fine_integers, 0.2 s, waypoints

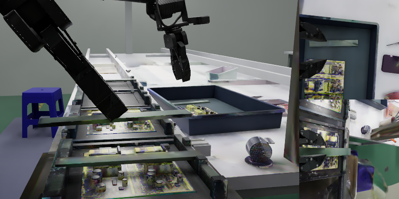R 260 -331 162, 60 4 -80, 6 -100 0, 24. L 535 314 102, 22 2 -98, 14 -99 1, 48. Camera 237 -718 254, 17 96 -21, 98 -18 0
25975,-33145,16230,-29546,-866,-9943,2378,53527,31422,10250,-31078,-2263,-3434,4792

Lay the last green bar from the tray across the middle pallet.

25953,-33131,16284,-29517,-969,-9936,0,53540,33246,10902,-31030,-2122,-3485,4828
